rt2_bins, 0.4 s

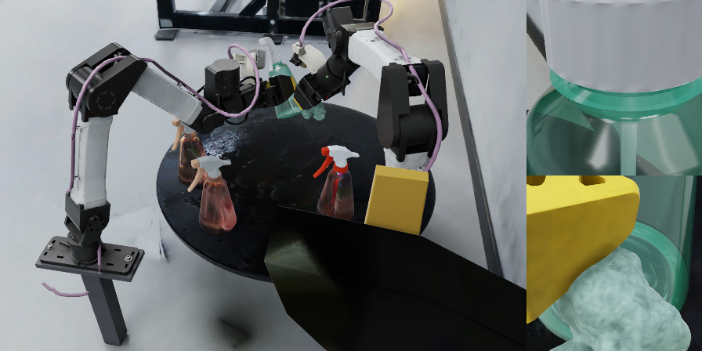R 377 -99 215, 36 46 -81, 82 -57 4, 42. L 419 -32 220, 77 -64 -5, -53 -68 50, 61. Camera -655 -185 838, 76 14 -64, 18 -98 0

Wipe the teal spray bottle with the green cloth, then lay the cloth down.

0 122 120 115 128 128 128 152 128 128 127 129 127 128 104
